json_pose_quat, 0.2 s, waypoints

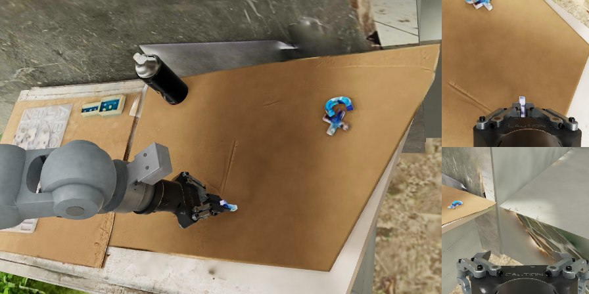R 296 -557 223, 70 41 -58, 51 -86 1, 101. L 317 140 53, 14 -26 -96, -89 -46 0, 7. Camera 175 -202 704, 33 47 -82, 18 -88 -44
{"right": {"position": [0.296, -0.557, 0.223], "rotation": [0.115, -0.857, -0.239, -0.442], "gripper": 0.101}, "left": {"position": [0.317, 0.140, 0.053], "rotation": [0.078, 0.846, -0.511, 0.127], "gripper": 0.007}}

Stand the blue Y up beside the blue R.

{"left": {"position": [0.317, 0.151, 0.051], "rotation": [0.049, 0.829, -0.551, 0.080], "gripper": 0.000}}
